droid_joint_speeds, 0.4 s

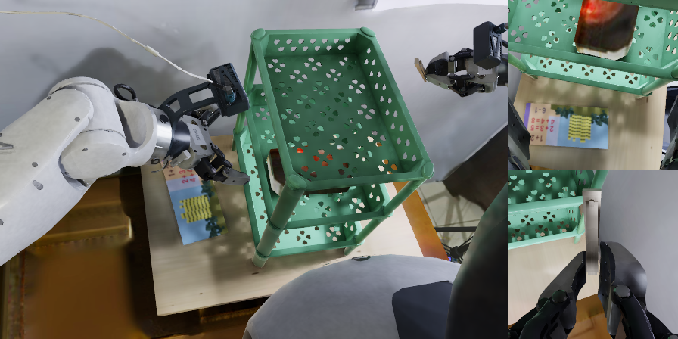R joints -121 30 97 -82 -33 -51 -31, 490 -334 305, 42 77 -48, 91 -34 26, 9. L joints 39 -31 -37 -116 10 -32 -43, 382 63 293, 14 -82 -56, -99 -17 0, 116. Camera 30 197 858, 47 -23 -85, -22 -96 15

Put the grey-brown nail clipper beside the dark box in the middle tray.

[0.00, 0.24, -0.22, -0.11, 0.30, -0.10, 0.09, 1.00, 0.00, 0.00, 0.00, 0.00, 0.00, 0.00, 0.00, 0.08]
